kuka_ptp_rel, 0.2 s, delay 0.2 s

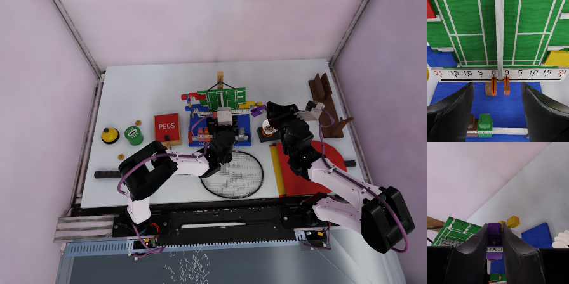R joints 29 61 28 29 29 52, 342 -179 240, 100 0 -4, -3 -62 -78, 16. L joints -59 107 52 51 -56 -9, 352 -7 163, 100 -5 -4, -4 -100 7, 55. Camera -184 38 978, 47 -1 -88, -4 -100 -2

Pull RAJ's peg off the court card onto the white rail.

R: PTP_REL {A1 4.77, A2 3.96, A3 1.81, A4 1.70, A5 4.61, A6 -5.22}
R: GRIP(0.4)
L: PTP_REL {A1 1.75, A2 -5.00, A3 -1.20, A4 -11.85, A5 1.77, A6 -7.42}
L: GRIP(56.0)
